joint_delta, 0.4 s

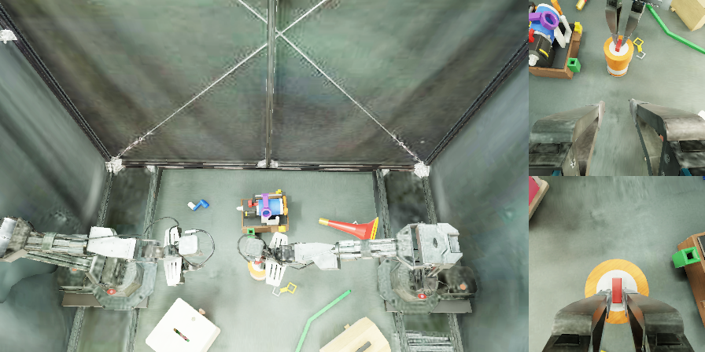R joints -3 10 15 -7 34 12, 33 19 122, 9 49 -86, 99 -17 0, 10. L joints -3 -43 47 10 45 -17, 15 189 228, 9 -64 -76, -99 -16 2, 25. Camera -229 12 1245, 45 0 -89, 2 -100 1

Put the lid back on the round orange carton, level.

R500510510496483504490 L500500500500500500501
